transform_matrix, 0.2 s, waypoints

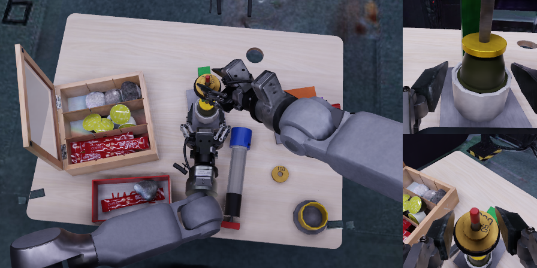R 575 18 237, 50 63 -59, 78 -62 0, 48. L 573 19 60, 98 6 -21, 6 -100 0, 69. Camera 169 -5 1165, 29 3 -96, 9 -100 0
right matrix: 0.364 0.784 0.503 0.575 0.463 -0.621 0.632 0.018 0.808 0.003 -0.589 0.237; gripper: 0.048
left matrix: 0.211 0.056 0.976 0.573 0.011 -0.998 0.055 0.019 0.977 -0.001 -0.212 0.060; gripper: 0.069

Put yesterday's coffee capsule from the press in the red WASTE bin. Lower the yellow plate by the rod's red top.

right matrix: 0.364 0.784 0.504 0.575 0.462 -0.621 0.633 0.018 0.809 0.002 -0.588 0.237; gripper: 0.005
left matrix: 0.205 0.058 0.977 0.575 0.012 -0.998 0.056 0.019 0.979 0.000 -0.205 0.060; gripper: 0.030
